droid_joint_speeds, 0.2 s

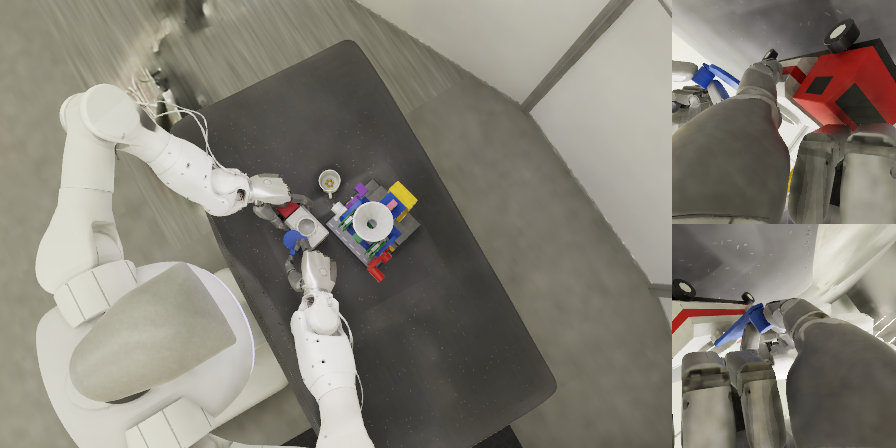R joints 97 -32 -39 107 -64 -26 -6, 342 75 108, -25 60 -76, -92 -39 0, 12, tips -44 -88 191, -42 -106 192, -23 -77 97, -4 -81 91, 15 -88 82. L joints 105 -58 -60 114 -62 -39 -12, 393 161 73, 13 -57 -81, 97 23 0, 66, tips -52 61 200, -52 141 199, -21 75 100, -1 76 94, 18 83 84. Camera 385 -87 1322, 8 14 -99, 87 -50 0

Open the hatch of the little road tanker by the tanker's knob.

[0.02, -0.06, -0.02, 0.00, -0.01, 0.02, 0.06, 0.94, 0.000, 0.000, 0.000, 0.000, 0.000, 0.000, 0.000, 0.000, 0.000, 0.000, 0.000, 0.000, 0.000, 0.000, 0.000, 0.00, 0.00, 0.00, 0.00, 0.00, 0.00, 0.00, 0.77, 0.000, 0.000, 0.000, 0.000, 0.000, 0.000, 0.000, 0.000, 0.000, 0.000, 0.000, 0.000, 0.000, 0.000, 0.000]
